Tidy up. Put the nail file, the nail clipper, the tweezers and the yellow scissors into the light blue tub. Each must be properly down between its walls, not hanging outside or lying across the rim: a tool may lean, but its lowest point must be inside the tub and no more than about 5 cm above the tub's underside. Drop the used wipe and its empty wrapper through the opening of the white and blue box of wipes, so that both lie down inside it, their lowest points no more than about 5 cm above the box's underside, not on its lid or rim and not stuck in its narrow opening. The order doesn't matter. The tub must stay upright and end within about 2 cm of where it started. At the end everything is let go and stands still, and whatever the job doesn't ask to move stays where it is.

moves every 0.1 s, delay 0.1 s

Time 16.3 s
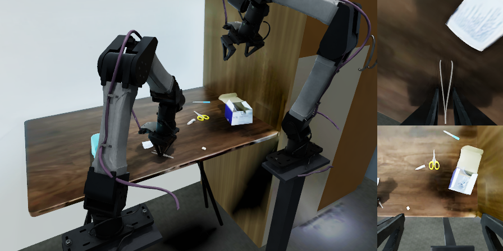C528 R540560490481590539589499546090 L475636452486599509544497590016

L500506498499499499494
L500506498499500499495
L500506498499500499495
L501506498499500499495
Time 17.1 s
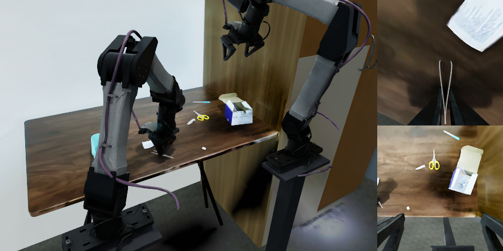C528 R540560490481590539589499546090 L475636452486599510544498590009

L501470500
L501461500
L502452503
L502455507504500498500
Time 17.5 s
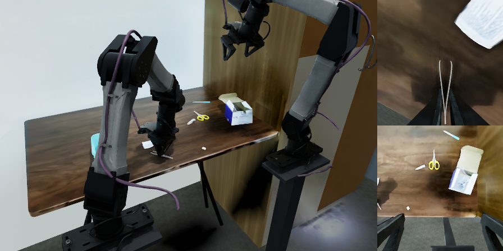C528 R540560490481590539589499546090 L475634450485599505544502590009

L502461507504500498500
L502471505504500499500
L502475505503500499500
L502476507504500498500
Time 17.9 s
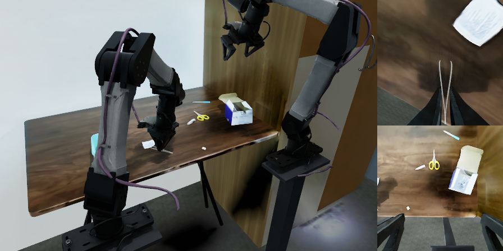C528 R540560490481590539589499546090 L475630450486599505544502590009

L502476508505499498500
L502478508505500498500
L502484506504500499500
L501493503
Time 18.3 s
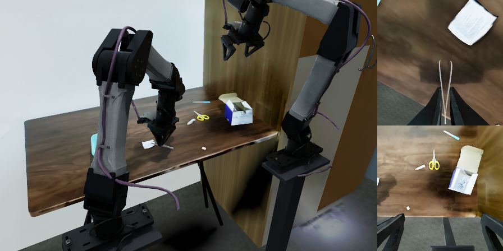C528 R540560490481590539589499546090 L476624451487599508544498590009

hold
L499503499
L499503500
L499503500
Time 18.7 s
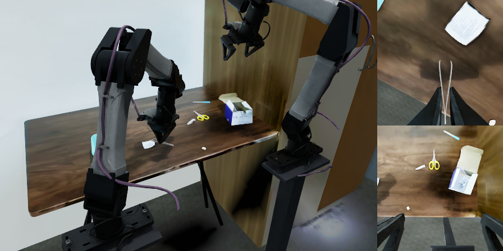C528 R540560490481590539589499546090 L476623452487599509544497590009

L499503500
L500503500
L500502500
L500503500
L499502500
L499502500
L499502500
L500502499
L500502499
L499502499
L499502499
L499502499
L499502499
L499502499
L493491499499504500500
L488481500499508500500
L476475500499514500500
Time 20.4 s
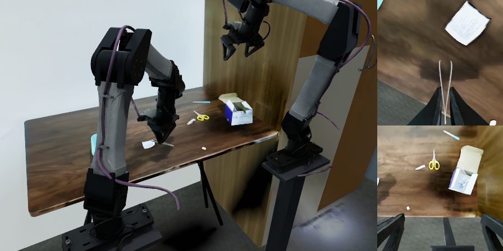C528 R540560491481590539589499546090 L475623452487599509545498589009

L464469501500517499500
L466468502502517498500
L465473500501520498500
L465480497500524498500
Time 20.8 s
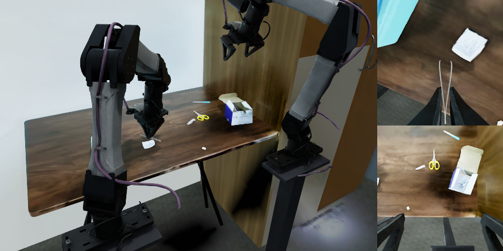C528 R540560491481590539589499546090 L465618453487599510555499584009

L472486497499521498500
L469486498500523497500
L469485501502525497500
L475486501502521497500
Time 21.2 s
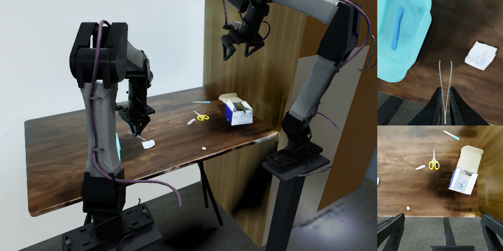C528 R540560491481590539589499546090 L455616451490599509569501573009

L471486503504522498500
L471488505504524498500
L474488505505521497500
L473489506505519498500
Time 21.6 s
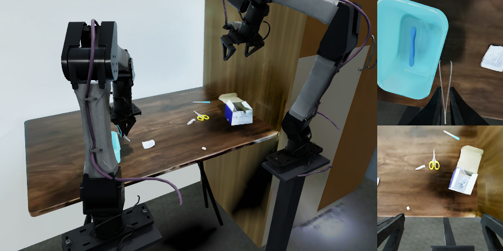C528 R540560491481590539589499546090 L445615449492599508580501560009

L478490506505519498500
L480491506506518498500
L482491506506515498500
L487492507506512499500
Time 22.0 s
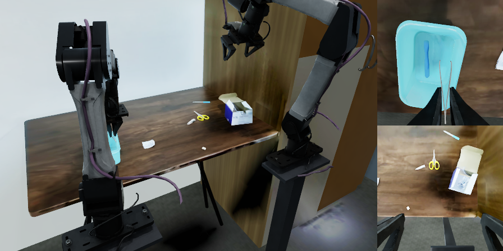C528 R540560491481590539589499546090 L437616449494599509587501548009

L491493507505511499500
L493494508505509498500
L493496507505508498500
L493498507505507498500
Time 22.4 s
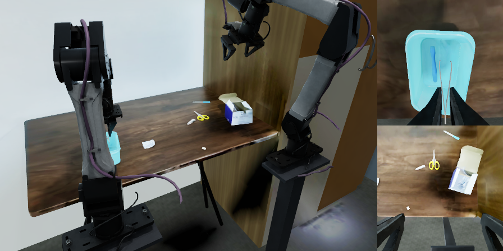C528 R540560491481590539589499546090 L433616449495599510591500541009

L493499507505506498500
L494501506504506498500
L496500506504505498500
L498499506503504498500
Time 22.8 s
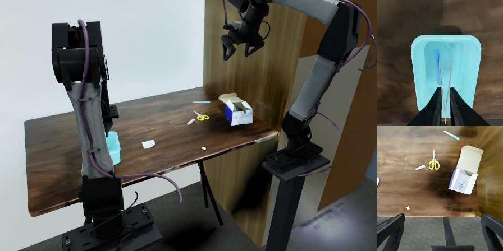C528 R540560491481590539589499546090 L431616449496599512593500538009

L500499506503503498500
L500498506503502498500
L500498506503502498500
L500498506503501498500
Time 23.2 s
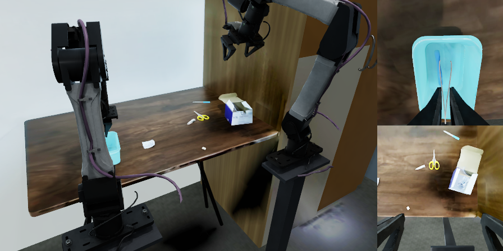C528 R540560491481590539589499546090 L431616449496599512593499536009

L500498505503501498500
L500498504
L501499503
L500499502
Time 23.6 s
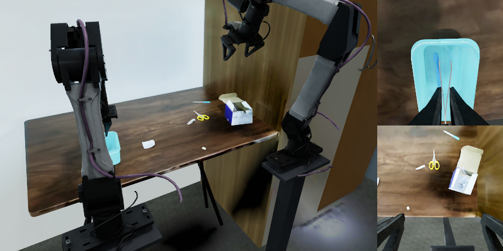C528 R540560491481590539589499546090 L431616450498599514594497535009

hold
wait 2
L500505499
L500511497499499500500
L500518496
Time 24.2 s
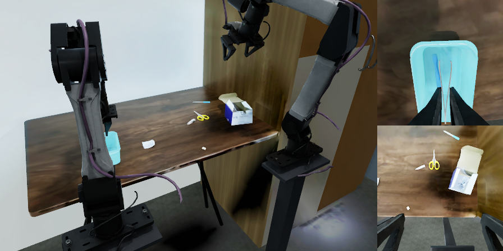C528 R540560491481590539589499546090 L431616450498599515594497535009

L500522495499498500500
L500524497
L499523499
L498521501
